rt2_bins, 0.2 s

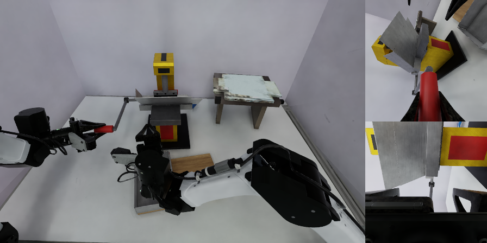R 319 109 165, 98 18 -1, -1 -2 -100, 85. L 363 280 154, 53 -84 -16, -33 -2 -94, 25. Camera -85 3 589, 75 0 -66, 1 -100 1

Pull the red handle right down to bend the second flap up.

0 128 128 128 128 128 128 27 128 129 129 129 128 130 255
